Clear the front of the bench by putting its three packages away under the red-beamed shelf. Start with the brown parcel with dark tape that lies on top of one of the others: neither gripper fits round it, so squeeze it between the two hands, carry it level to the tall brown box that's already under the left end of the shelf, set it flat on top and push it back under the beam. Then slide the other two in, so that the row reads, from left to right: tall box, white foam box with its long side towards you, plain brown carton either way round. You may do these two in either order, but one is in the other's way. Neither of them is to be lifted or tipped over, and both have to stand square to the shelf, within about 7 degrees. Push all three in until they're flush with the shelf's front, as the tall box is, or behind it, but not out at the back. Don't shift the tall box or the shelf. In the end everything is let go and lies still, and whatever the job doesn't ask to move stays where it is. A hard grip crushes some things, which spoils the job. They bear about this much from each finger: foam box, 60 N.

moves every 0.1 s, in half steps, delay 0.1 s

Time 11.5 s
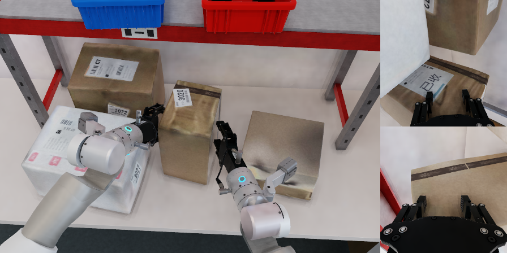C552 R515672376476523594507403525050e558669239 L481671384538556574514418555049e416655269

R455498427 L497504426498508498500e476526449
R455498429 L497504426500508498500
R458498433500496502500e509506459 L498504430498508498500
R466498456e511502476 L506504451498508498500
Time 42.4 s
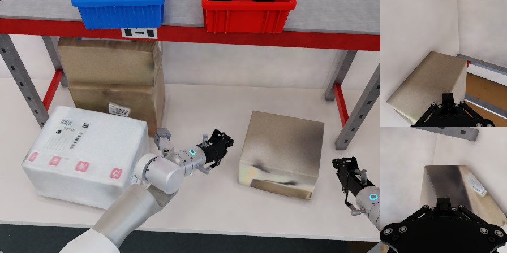C552 R587685365488547588480412544000e597654227 L526689383564545562514414548000e440655274

hold
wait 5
R496520498 L509512495
R492538497 L521522491
R487552493 L531528486
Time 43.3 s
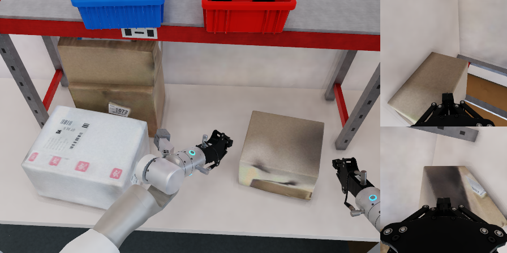C552 R586688365488546588480412543000e596655227 L527691382563545563514414548000e441655274

R487552493 L533530486
R482532500 L531520488e507492507
R476512505 L531508488e503490512
R475500509 L527498493
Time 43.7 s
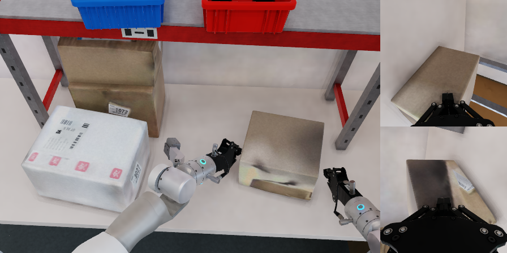C552 R583695364488547587480413544000e594656227 L532695380563546562514414549000e444654274

R475498509 L531496490
R498500502502494502500 L540496481500502496500
R514500498502486502500 L549496470499506492500
R542500495500480500500 L567496454498510484500
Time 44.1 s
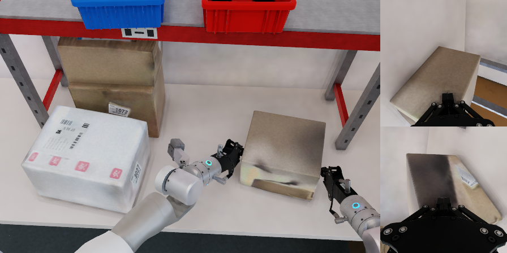C552 R582695365486546587479412543000e594656228 L535696380562546564513414549000e445653274

R556500495500478500500 L582498442498514480500
R554500497500480500500 L580498442496514480500e521504489
R542498499500482502500 L570496449496512484500
R526498499500486502500 L556494461501508490500
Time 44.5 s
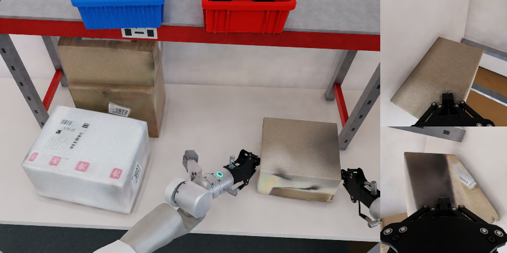C552 R594696364474547584473413540000e600651230 L545697372570540560506414550000e448655272

R518498500502490502500 L550492466499506490500
R502496502502494502500 L535492476499506494500
R492498501 L526492483500506496500
R486496502 L520490485
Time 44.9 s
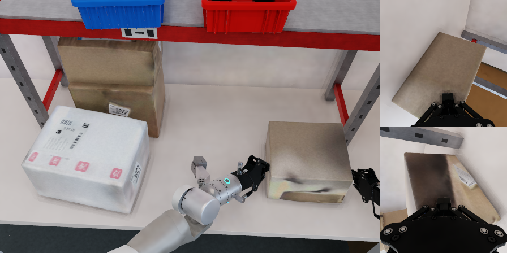C552 R598696364470547583471412539000e601649232 L549697369572537558504414551000e450655271

R486496502 L520490485
R486498502 L521490487
R486498502 L519490488
R486496502 L519490488
R486496502 L519490488
R502498500500496502540 L505490489
R516498498500496502540 L489490491
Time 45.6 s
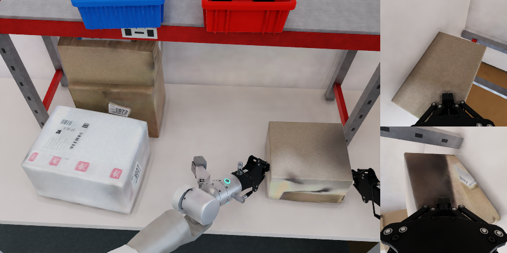C552 R599696364470547583471413539004e601648233 L549697369573537558504414551000e450655271

R528494499502498500540 L477490495
R532492500502500500540 L472492499
R533484486502500486531 L462476501500498500500
R525470477505498473518 L460456499500498502500
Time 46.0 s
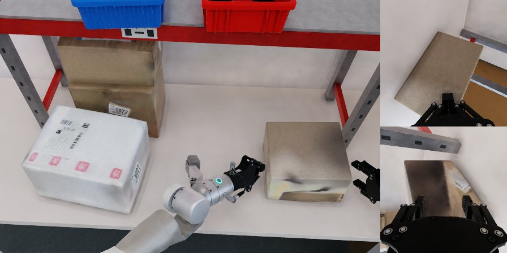C552 R603695363469547583470413538060e603646232 L545695368574537557504414551000e444657270

R501458462510494463506 L447430498502496502500
R484454452511492454500 L433422498502494502500
R459468445508490453500 L419424500502494502500
R445480442508490451500 L411428501502496502500
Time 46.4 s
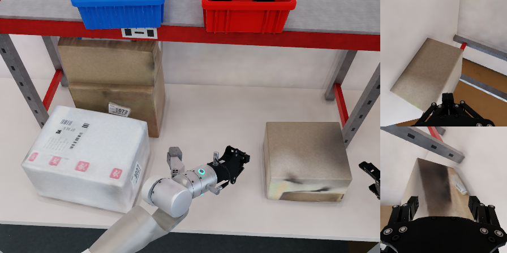C552 R604687356481548585445423531072e609641221 L532683368571539559505414551000e434660267

R433504446508490453500 L402438504504496503500e454514471
R430518452508490453500 L396448505504494503500e464516466
R427536464508490453500e487516479 L392460505500492502500
R426544475509490455500e479534492 L388468507500494504500
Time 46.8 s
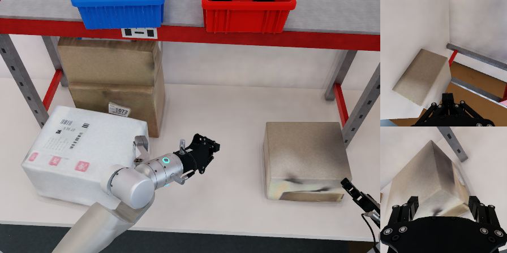C552 R592688346496546589415451521072e610638212 L510671368567541562505414550000e422662262

R428554489509492457500 L388476506502494504500
R431556498509492457500 L386482506502494504500e471510463
R438552507509494461500 L386490506501494506500e483514462
R447550510508494463500 L386492510500492502500
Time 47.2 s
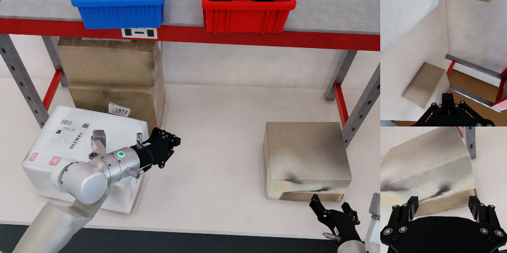C552 R581697345505540591404478515072e605645213 L490668369564542564507414550000e413661257

R455542511506494467500 L384496508502494504500
R463536511505496471500 L382500508503494506500
R481520526502498486500 L382500508501494506500e491506475
R495508545 L384502508501492506500e506510479
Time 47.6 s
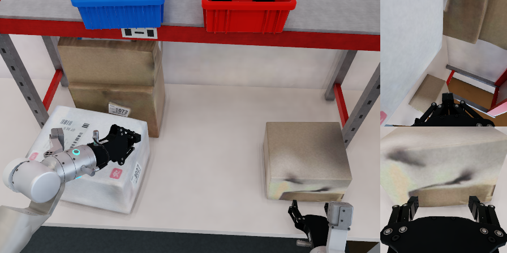C552 R572706348510535593401500511072e598654220 L464667371560544567509413549000e406661252

R508496566 L384502510500490502500
R505498576502498500500 L382504508500492504500
R506498582 L378502509500494504500e489496495
R508496584 L382504506500494504500e500500502
